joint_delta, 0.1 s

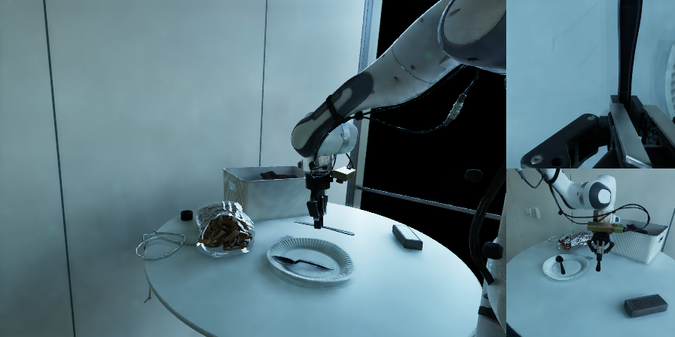R joints 6 -2 -27 -127 -5 120 -36, 461 -188 50, -11 -1 -99, -29 96 2, 14. Camera 23 467 343, 75 -64 -16, -65 -76 4

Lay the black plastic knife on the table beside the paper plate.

R496533496501503536511486
